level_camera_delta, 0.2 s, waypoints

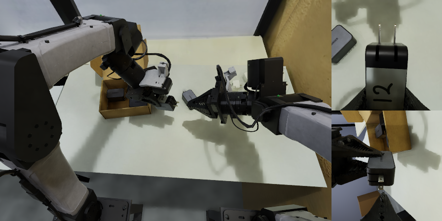R 52 426 248, -86 43 28, 40 90 -16, 0. L -42 454 279, 55 81 -23, -37 -1 -93, 29. Camera 567, -4 88 47, 100 5 0

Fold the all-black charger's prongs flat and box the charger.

R497509493498498501500 L502495498498500496488
